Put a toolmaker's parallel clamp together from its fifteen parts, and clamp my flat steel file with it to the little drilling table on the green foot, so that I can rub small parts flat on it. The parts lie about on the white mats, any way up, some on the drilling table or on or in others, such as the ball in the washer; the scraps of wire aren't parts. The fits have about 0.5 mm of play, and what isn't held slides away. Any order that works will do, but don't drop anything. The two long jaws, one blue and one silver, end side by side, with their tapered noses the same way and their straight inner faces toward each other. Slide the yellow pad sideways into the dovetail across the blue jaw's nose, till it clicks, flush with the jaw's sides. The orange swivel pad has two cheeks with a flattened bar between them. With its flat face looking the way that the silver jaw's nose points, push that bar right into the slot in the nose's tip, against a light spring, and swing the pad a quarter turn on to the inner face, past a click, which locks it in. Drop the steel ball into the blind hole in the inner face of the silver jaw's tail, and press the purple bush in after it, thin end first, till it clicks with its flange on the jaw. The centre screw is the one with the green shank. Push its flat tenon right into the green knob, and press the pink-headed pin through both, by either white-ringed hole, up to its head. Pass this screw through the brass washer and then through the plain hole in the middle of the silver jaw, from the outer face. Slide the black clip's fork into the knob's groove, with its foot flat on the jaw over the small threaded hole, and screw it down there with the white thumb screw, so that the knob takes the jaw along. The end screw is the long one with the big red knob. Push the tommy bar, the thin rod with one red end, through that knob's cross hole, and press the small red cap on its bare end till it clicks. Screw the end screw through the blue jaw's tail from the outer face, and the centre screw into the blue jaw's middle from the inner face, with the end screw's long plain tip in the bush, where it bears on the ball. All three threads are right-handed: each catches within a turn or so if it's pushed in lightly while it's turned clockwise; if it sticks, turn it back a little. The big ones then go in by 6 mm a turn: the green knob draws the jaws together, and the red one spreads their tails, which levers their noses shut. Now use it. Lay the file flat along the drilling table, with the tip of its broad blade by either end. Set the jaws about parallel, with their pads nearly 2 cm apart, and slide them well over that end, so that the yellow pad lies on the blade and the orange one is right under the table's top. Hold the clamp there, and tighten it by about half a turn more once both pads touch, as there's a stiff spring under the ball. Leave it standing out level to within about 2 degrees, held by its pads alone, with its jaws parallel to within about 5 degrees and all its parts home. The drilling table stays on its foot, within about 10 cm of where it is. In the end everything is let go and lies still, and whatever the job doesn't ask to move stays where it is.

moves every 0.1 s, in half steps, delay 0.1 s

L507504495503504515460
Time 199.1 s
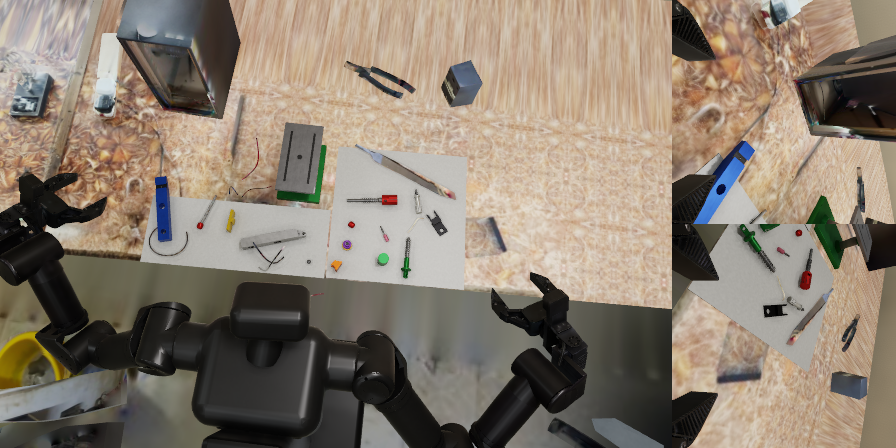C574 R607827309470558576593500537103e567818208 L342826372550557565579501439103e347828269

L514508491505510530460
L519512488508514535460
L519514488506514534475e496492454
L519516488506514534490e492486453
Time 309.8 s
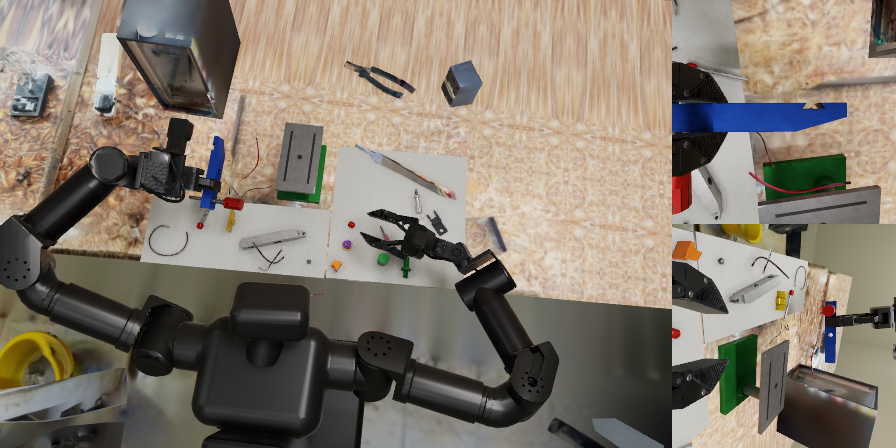C574 R518822343415534540535480591047e593775239 L420818367523595520596481479026e345755302

R500512500498492498500 L478508489
R500512500498492498500 L478508489499500504490
R500514498498492498500 L476512486497502505490
R500516500498490498500 L475514486497502505490e496494489
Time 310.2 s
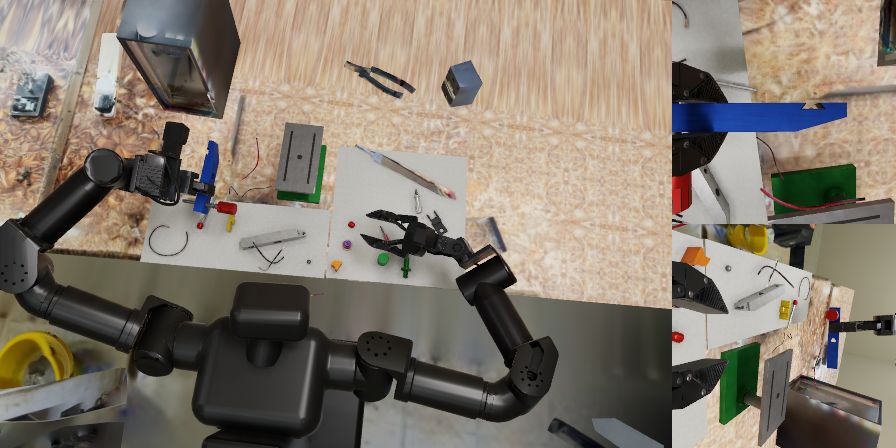C574 R517824343413536535529480594047e593777242 L415819364521596518596483479026e344756301

R500516500498490498500 L474512488497502505490e497492487
R500516500498490498500 L474510488499502506490
R498516498497490497500 L476512486499502506490
R498516500497490497500 L475514484497502505490
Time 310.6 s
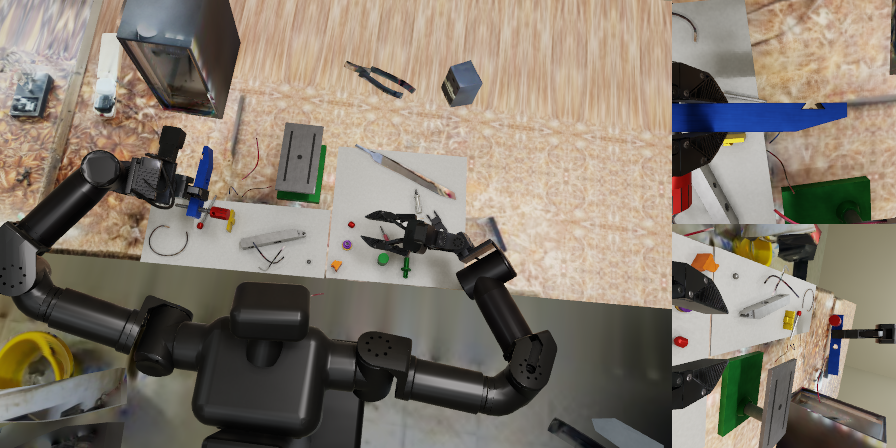C574 R517827342412538528522481596047e594779245 L410822362517597516597487478026e343756299

R500512500498492498500 L480510487
R502512502498492500500 L480512489497502503490e498488489
R500512500496492499500 L478514487e499486487
R500514502497492497500 L472512487499502506490
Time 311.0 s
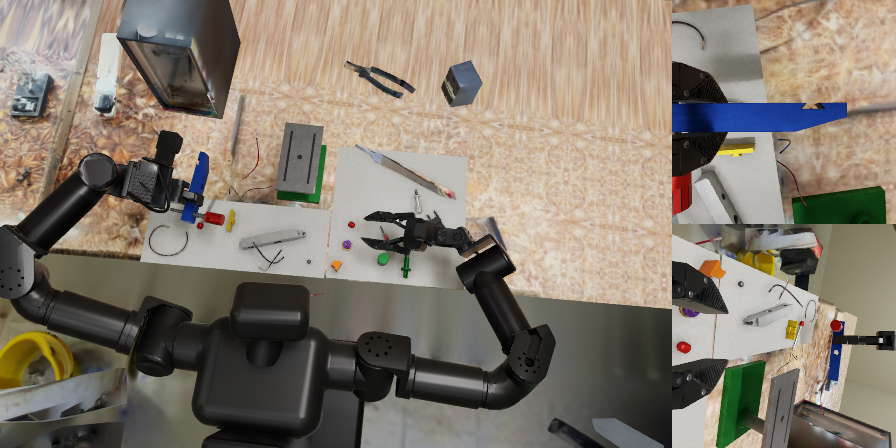C574 R517829342411539521515482597047e594782248 L406825360515598514597488477026e342757297

R500514502498490498500 L476510486499502506490
R500514502498490498500 L476514486497502505490
R500514502497490497500 L477516484497502505490
R500514502496490499500 L476516486e499490487
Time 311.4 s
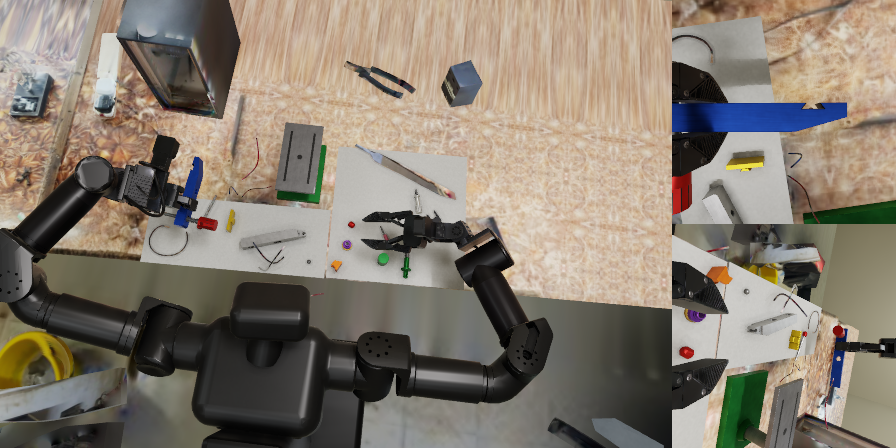C574 R517832341410541514508484598047e594785252 L401827357512598513597492476026e341757295

R500510502498492500500 L482514488497502503490e501482488
R500512500498492500500 L478508489499504506490
R500514500497492497500 L478514489
R498514502497492497500 L476518488497502503490
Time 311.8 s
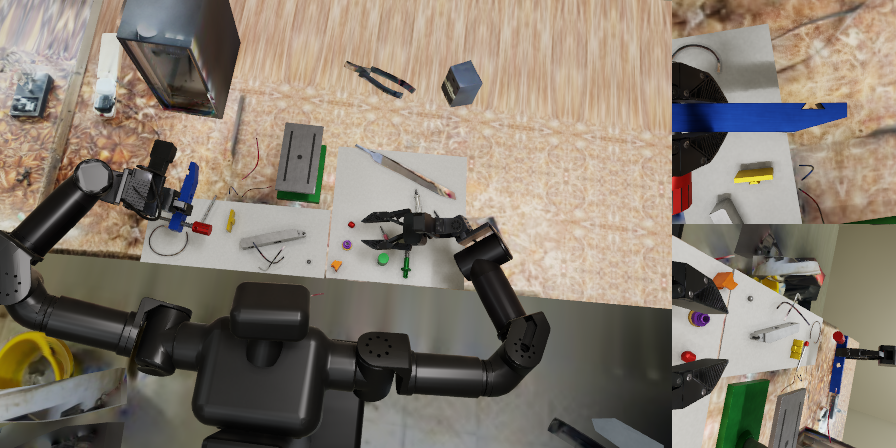C574 R517834341410542507502486599047e593787256 L397830355509599511596494474026e340756293

R498512502496490499500 L478518487e500490490
R500514502496490499500 L478518489499502506490e501484488
R499514504498490500500 L475514486498502508490
R500514502498490500500 L478516487
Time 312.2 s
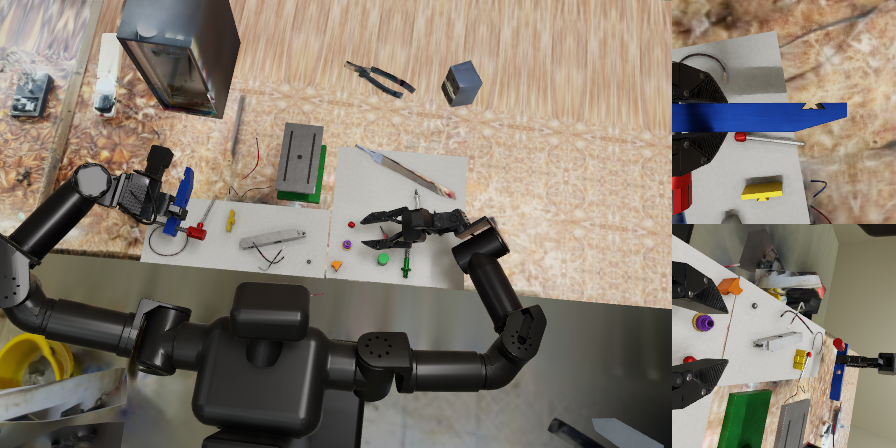C574 R516836341410543500494489599047e593790260 L393834353507599510596496473026e340756292

R500512502497492497500 L482514490499502504490
R500512502497492497500 L484516488e500492492
R500512502496492499500 L482518488499504504490e502488492
R500514502496492499500 L478518489499504506490
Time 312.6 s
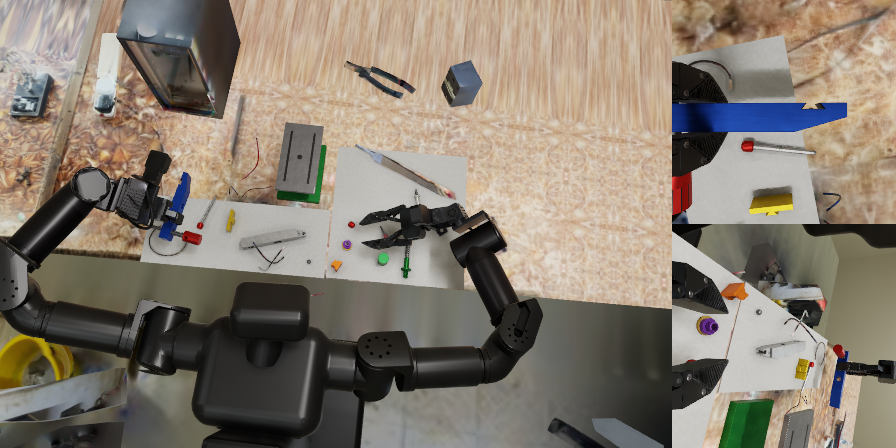C574 R516839341410544493488491599047e592793264 L389838351505599509596498472026e339757290

R500514502496490499500e491526521 L482520488497504505490
R498516502496490499500e489528522 L483522486
R498516502496492501500 L481524485497502503490
R498516500496490499500 L482522488499502504490e495506493
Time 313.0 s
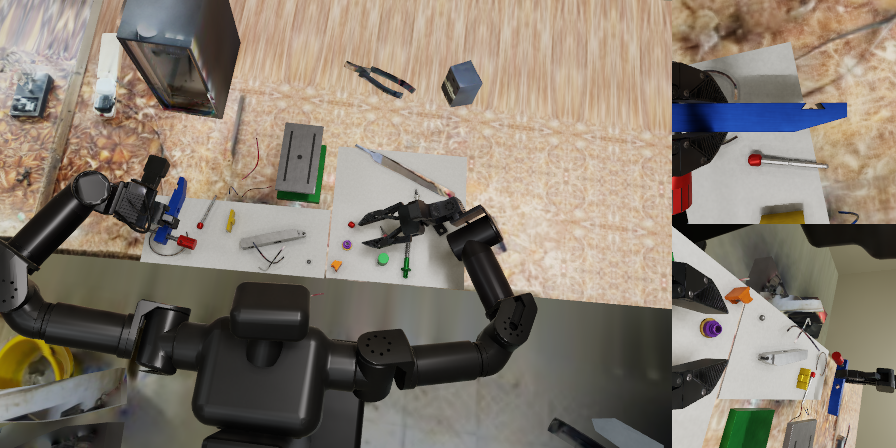C574 R516841341411544486481493598047e590796268 L385841349502600508595500470026e338758289

R500514502498492500500 L488518489e499498496
R497510503498494500500 L491516494
R500512502496494499500 L495518497
R500512502496492499500 L498520498
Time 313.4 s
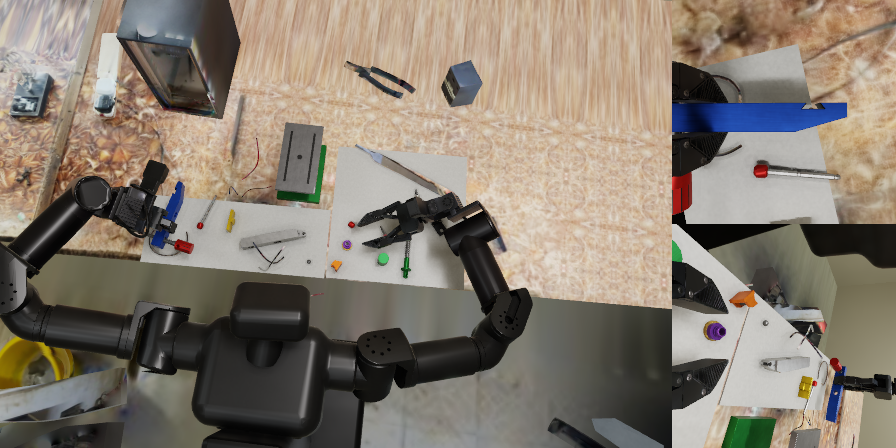C574 R516843341412544480476495597047e589799272 L383845347501600508595502469026e337760288

R500512502498494500500 L501518496
R498510502498496500500 L499516496
R500510500498496500500 L499516496
R500510500498496500500 L498516498
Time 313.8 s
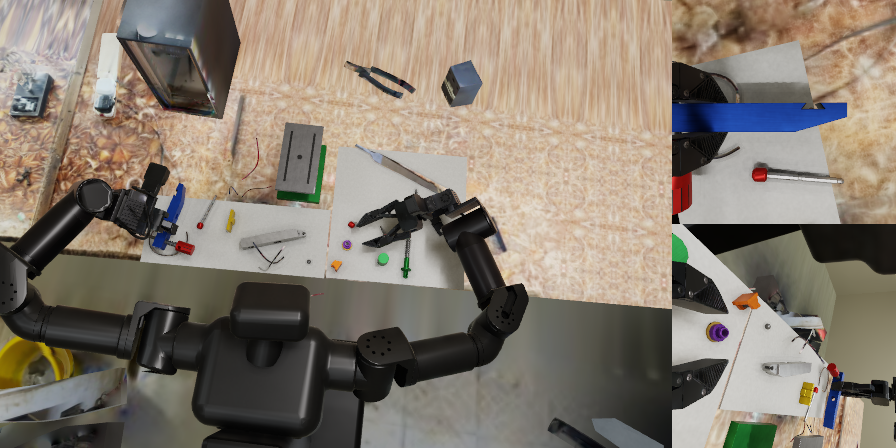C574 R516844341413544476472496596047e587801275 L383848347501600508595502469026e336762288

R500508500498496500500 L498514498
R498508500498496500500 L499512496
R498508502498496500500 L499512496
R500508500 L498512498
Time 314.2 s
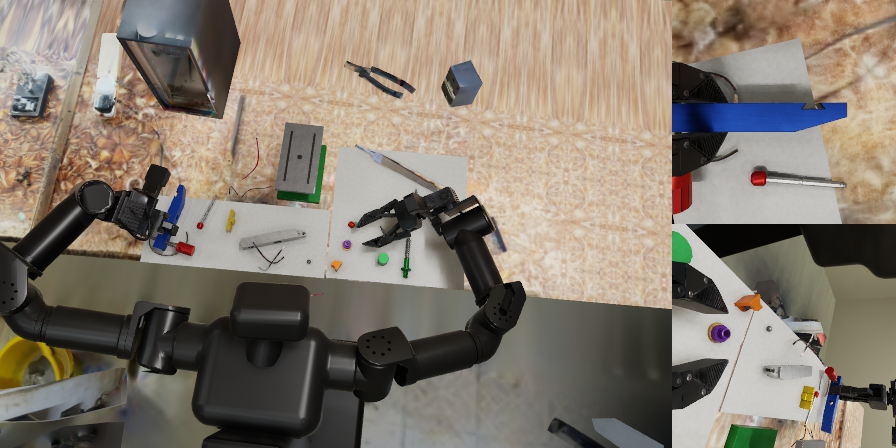C574 R516845341414544473469497595047e586802276 L382851347501600508595502469026e336764288

R500506500498496498500 L500510498e501498504
R500508500 L501510496e501498504
R498506502498496500500 L497510495
R500508500 L497510497
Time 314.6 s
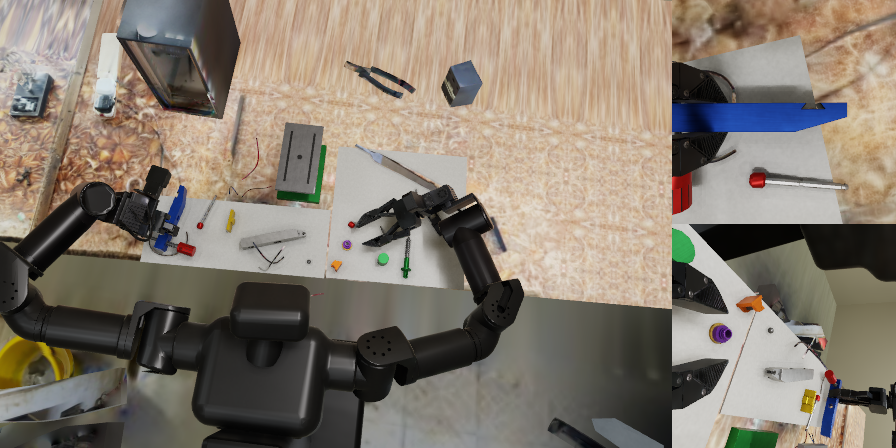C574 R515846341415544471467498594047e586803278 L382852347501600508595502469026e336765288

R500506500 L499510496
R500508500498496500500 L499512496
R500508498e497494514 L501512496
R498508500e497492514 L500510498
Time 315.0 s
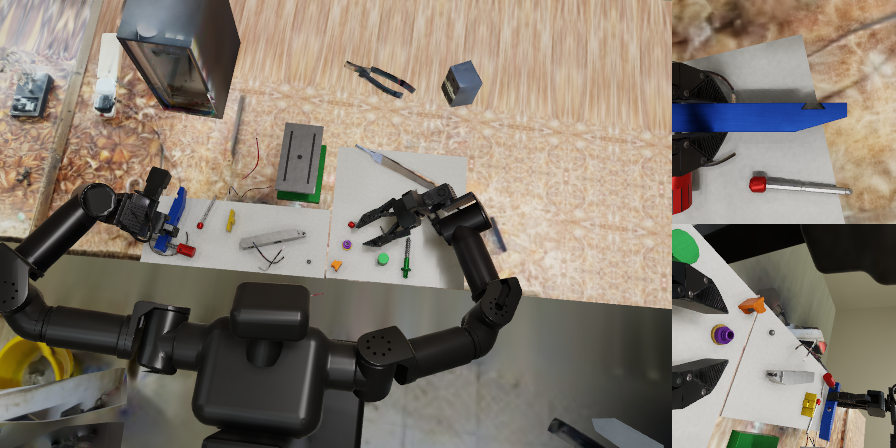C574 R515847341416544469465499594047e585803279 L382854347501600508595502469026e335766288

R502506500498498498500 L499508496
R502504502 L498504498
hold
hold
